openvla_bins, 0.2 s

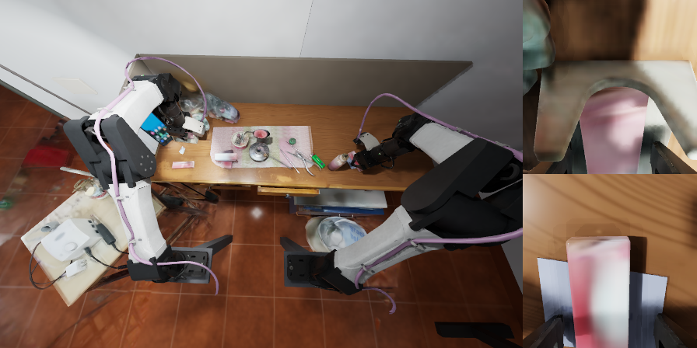R 407 -52 607, -5 20 98, 93 -36 12, 51. L -334 -176 648, -14 31 94, -8 94 -32, 44. Camera 579, 0 -31 -95

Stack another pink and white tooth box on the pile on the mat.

128 128 128 128 129 128 132 128 129 127 128 128 128 111
